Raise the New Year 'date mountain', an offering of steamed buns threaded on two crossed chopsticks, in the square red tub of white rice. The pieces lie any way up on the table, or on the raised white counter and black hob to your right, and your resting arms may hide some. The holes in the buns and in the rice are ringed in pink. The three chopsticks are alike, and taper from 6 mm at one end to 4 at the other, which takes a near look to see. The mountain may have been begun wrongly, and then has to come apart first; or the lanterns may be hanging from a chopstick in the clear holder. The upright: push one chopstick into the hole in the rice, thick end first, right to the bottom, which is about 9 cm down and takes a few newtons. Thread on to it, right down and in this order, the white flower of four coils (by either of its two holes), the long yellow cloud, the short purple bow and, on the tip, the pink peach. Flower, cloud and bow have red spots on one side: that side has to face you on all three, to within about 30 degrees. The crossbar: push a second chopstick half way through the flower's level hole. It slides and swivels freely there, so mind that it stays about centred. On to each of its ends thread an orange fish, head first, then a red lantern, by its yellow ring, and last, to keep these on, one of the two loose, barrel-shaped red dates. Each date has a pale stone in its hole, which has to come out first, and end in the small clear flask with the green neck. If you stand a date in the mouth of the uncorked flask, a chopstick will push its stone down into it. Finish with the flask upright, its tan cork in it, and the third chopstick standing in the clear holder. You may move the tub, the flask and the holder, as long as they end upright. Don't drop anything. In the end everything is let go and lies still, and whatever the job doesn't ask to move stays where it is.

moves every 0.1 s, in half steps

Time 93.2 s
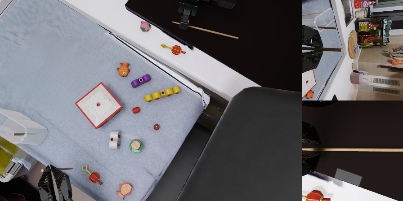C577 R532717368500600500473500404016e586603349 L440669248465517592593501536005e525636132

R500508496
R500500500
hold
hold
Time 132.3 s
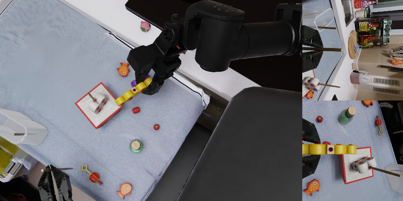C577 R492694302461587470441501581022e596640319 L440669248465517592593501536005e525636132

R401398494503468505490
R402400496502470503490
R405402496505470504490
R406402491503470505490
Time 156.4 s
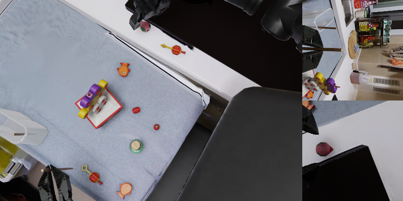C577 R498706364489598516583500555058e577635330 L440669248465517592593501536005e525636132

R503506498
R503504498
R503504498
R503504498
R503504498
R502504499
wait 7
R500508500501500497500
R502518499502500496500
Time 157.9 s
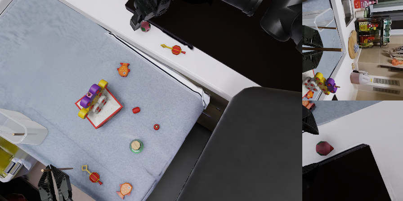C577 R498707364490598517583499555058e577635330 L440669248465517592593501536005e525636132

R499532498502500496500
R497540499e492494507
R498538501e492490510
R503530510
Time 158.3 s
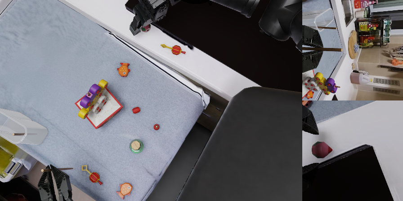C577 R498715364491598517583498555058e576635330 L440669248465517592593501536005e525636132

R502520508
R499514503
R498506501
hold
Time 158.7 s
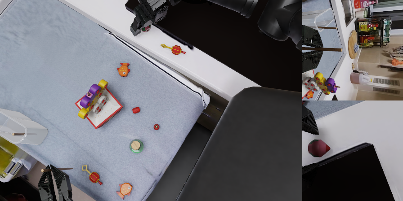C577 R498717365492598517583497555058e575635330 L440669248465517592593501536005e525636132

hold
hold
R498500501499500498460
R500500500499500498460
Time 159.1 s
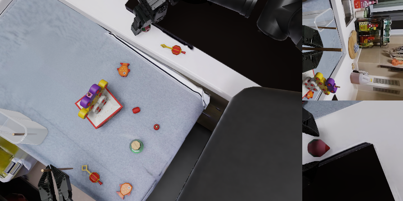C577 R498717365492598517583497555043e575635331 L440669248465517592593501536005e525636132

R499498498500500500460
R499500498500498500466
R499500498500498500466
R500500500500500500466
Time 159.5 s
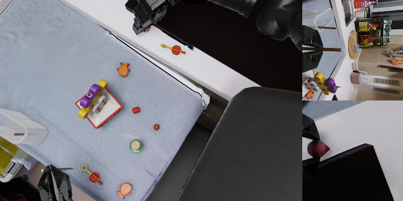C577 R497717365492598517583497556035e574635331 L440669248465517592593501536005e525636132

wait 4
R501486502
R501472502
R498460501
R500454500
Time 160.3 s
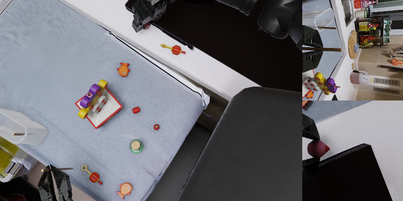C577 R497711364493598517583497555035e576635331 L440669248465517592593501536005e525636132

R490454483509494511490
R481458467515490521490e562498495
R471458431522484533490e593504477
R468454414532478542490
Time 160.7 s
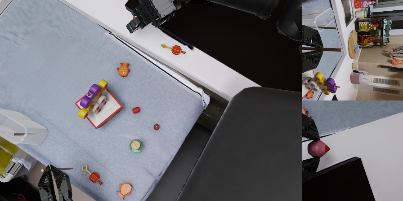C577 R490700357471591530579505561035e588635328 L440669248465517592593501536005e525636132

R463454391533474548490
R464454389531474549490
R463456380530474547490
R461458379530474547490
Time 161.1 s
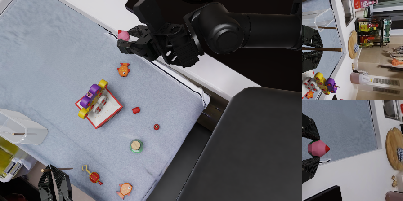C577 R479687339435562544563512577035e605638316 L440669248465517592593501536005e525636132

R459460376529474548490
R459460380529476548490
R459462380530476547490
R456464387530476547490
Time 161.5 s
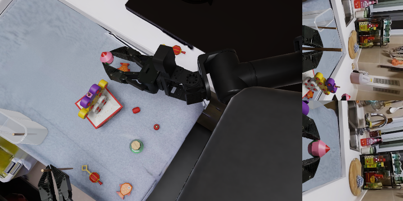C577 R469674317411520540543511590035e610642303 L440669248465517592593501536005e525636132

R453464393529476545490
R451460401531478544490
R457466423525482539490
R462476441520486530490
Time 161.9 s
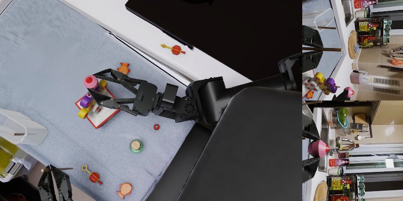C577 R461666299405484527527503596035e601649296 L440669248465517592593501536005e525636132

R475496466513492518490
R483512480505494509490
R492518491
R495516496
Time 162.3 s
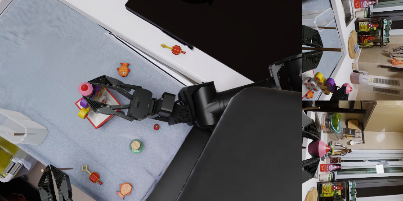C577 R458668295405477523524500597035e594652294 L440669248465517592593501536005e525636132

R498508497
R498502497
hold
hold
R500502496501500497490
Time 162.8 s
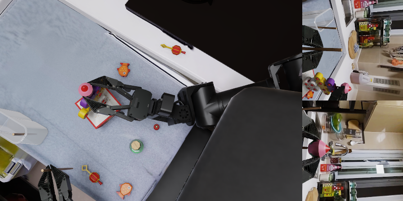C577 R458668295405478523524500597035e594652293 L440669248465517592593501536005e525636132

R501504495499500494490
R502500496
R503502498
R503504501
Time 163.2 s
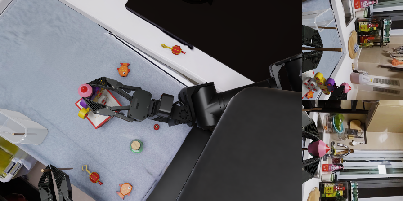C577 R458668295405480523524500597035e595652294 L440669248465517592593501536005e525636132

R503508501
R503510501
R502510499
R499510498
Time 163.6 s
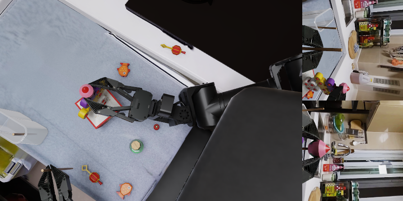C577 R458670295405480523524500597035e595652293 L440669248465517592593501536005e525636132

R499514498
R500508500
R499508498
R497512499
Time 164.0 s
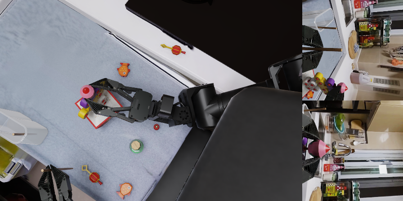C577 R458672295405480523524500597035e593652293 L440669248465517592593501536005e525636132

R497510499
R498510501
R500512500
R499510498
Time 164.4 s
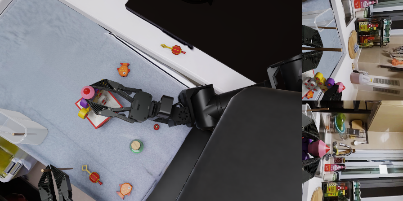C577 R458674295405480523524500597035e592653292 L440669248465517592593501536005e525636132

hold
hold
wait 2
R500502500500500500514
R500502500500500500514
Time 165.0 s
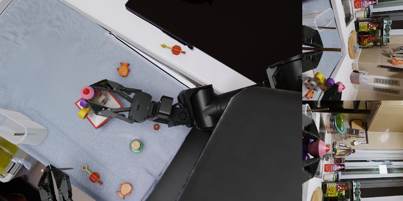C577 R458674295405480523524500597039e592653292 L440669248465517592593501536005e525636132

R500502500499500498512
R500498500500500500506
hold
hold
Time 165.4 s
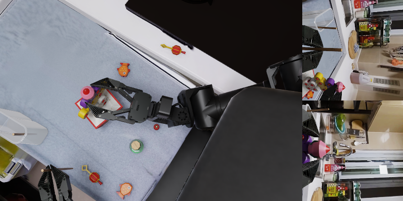C577 R457674294405480523524500597048e592653292 L440669248465517592593501536005e525636132

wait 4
R515504498
R529508494
R546514487
R557514482
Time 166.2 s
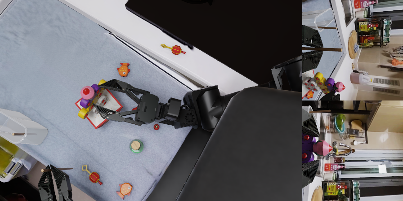C577 R464675293405479524524500597048e595652293 L440669248465517592593501536005e525636132

R545508485503490498500
R526502489508484498500
R515490494519472496500
R511486487525458495500
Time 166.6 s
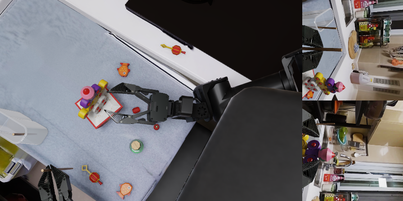C577 R470676289402481505507491599048e601647301 L440669248465517592593501536005e525636132

R513482490531448493500
R517482485536442490500
R519486484538442486500
R520490483540444485500
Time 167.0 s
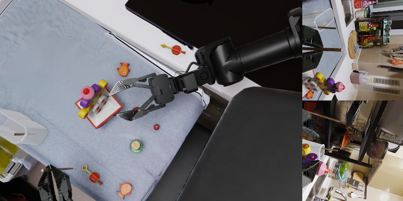C577 R474675284408494461465469588048e601636321 L440669248465517592593501536005e525636132

R523494480538444482500
R522498478539446479500
R522504475538448478500
R524510474539450475500
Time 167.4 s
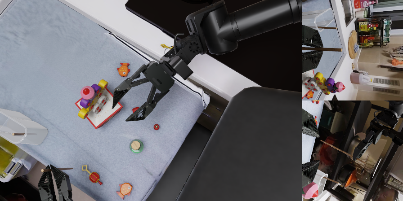C577 R480678278432525431428459556048e597626334 L440669248465517592593501536005e525636132

R524522474538452470500
R520526472537452469500
R518542471535456465500
R512550470534458463500
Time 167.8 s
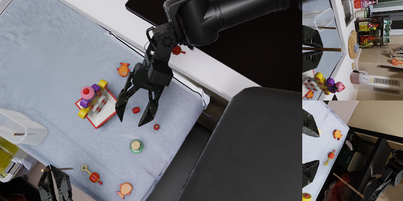C577 R487689273469559425405473518048e587624338 L440669248465517592593501536005e525636132

R509556472530464464500
R501558474524470467500
R499554482518478475500
R495542484512486481500
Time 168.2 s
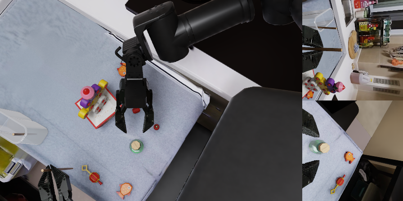C577 R490702270499575433400495496048e571629336 L440669248465517592593501536005e525636132

R496528493508492486500
R496516493505494492500
R496506498
hold
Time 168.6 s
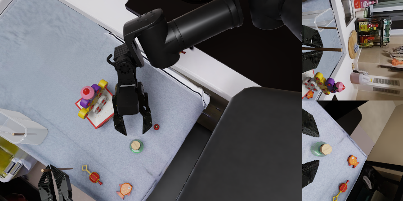C577 R489705269505577436400500492048e565631334 L440669248465517592593501536005e525636132

hold
hold
R500508493500498500500
R499516487500494500500
R500526477498492501500
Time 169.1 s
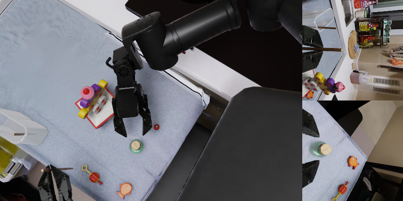C577 R489707267506577436401500490048e564632333 L440669248465517592593501536005e525636132

R499532470498492501500
R501532471
R503526473
R505518481
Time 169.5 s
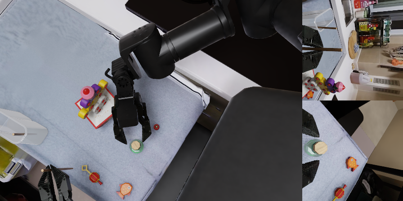C577 R489713263508577436401499487048e561634330 L440669248465517592593501536005e525636132

R505512485
R503506493
R502504496
hold
